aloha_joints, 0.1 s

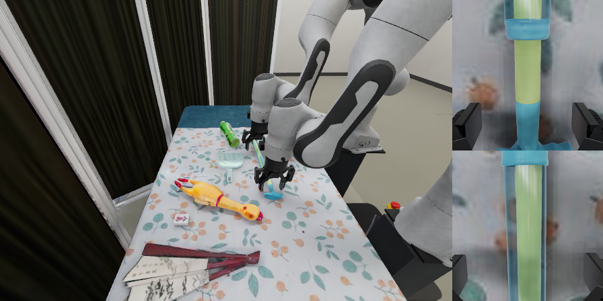R joints 4 19 8 -141 -6 159 55, 469 -145 26, 0 0 -100, -99 -13 0, 85. L joints -22 17 2 -144 -2 161 20, 437 97 23, 0 0 -100, -99 -13 0, 66. Camera 580 596 550, 4 -81 -59, -100 -5 0
[-0.380, 0.292, 0.039, -2.513, -0.033, 2.806, 0.346, 0.77, 0.069, 0.324, 0.133, -2.456, -0.112, 2.775, 0.955, 1.00]

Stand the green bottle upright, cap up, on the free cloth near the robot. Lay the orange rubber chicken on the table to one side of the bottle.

[-0.381, 0.221, 0.043, -2.521, -0.024, 2.742, 0.340, 0.77, 0.052, 0.246, 0.154, -2.465, -0.079, 2.707, 0.927, 1.00]
